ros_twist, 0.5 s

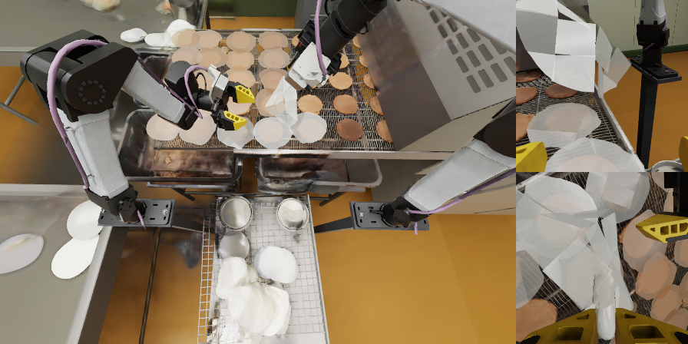R 293 -74 603, 11 44 -89, 39 80 45, 8. L 275 48 502, -27 -96 1, -96 27 1, 75. Camera -78 11 926, 36 1 -93, 1 -100 0

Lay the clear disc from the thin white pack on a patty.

right_twist: {linear: {x: 0.000, y: 0.000, z: 0.001}, angular: {x: 0.00, y: 0.00, z: 0.00}}
right_gripper: {position: 0.000}
left_twist: {linear: {x: -0.038, y: -0.123, z: -0.007}, angular: {x: -0.09, y: 0.01, z: -0.05}}
left_gripper: {position: 0.058}
